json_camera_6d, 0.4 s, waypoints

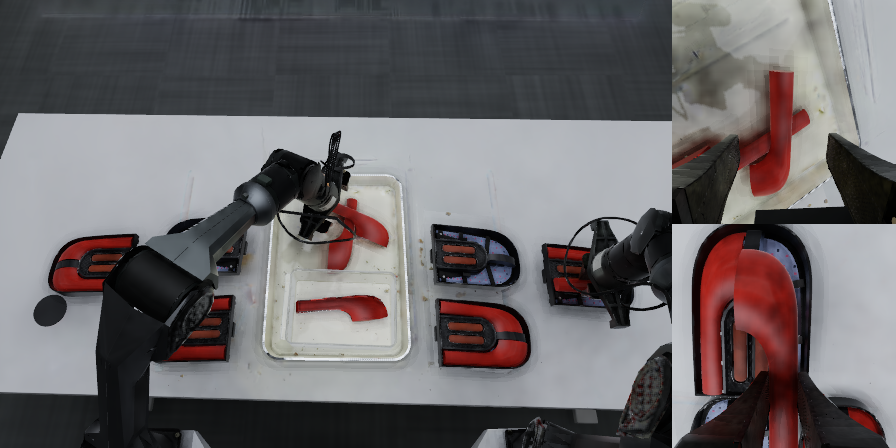R 413 99 779, 6 38 92, -1 93 -38, 20. L -5 -37 891, 26 16 95, 41 -91 4, 65. Camera 856, -2 -43 -90
{"right": {"position": [0.413, 0.099, 0.779], "rotation": [0.998, -0.018, -0.061, -0.007, 0.926, -0.378], "gripper": 0.020}, "left": {"position": [-0.005, -0.037, 0.891], "rotation": [-0.872, -0.383, 0.305, 0.413, -0.910, 0.038], "gripper": 0.065}}

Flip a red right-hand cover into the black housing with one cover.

{"right": {"position": [0.430, 0.107, 0.785], "rotation": [0.995, -0.016, -0.098, -0.024, 0.916, -0.401], "gripper": 0.000}, "left": {"position": [-0.006, -0.038, 0.891], "rotation": [-0.875, -0.380, 0.300, 0.408, -0.912, 0.035], "gripper": 0.065}}
